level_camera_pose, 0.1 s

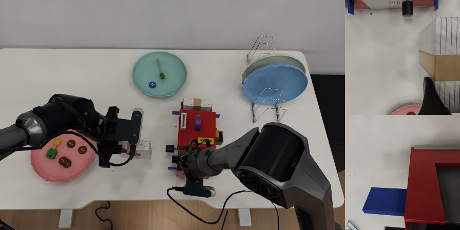R 98 818 251, 16 92 36, -98 12 14, 18. L -113 667 245, 28 96 5, -7 7 -100, 28. Camera 854, 2 90 44, 100 -2 0
R525705313516592536402512514018 L472667311528596505493507400028

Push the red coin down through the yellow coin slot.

R525700311517592536402513513016 L472667311528596505493507400017
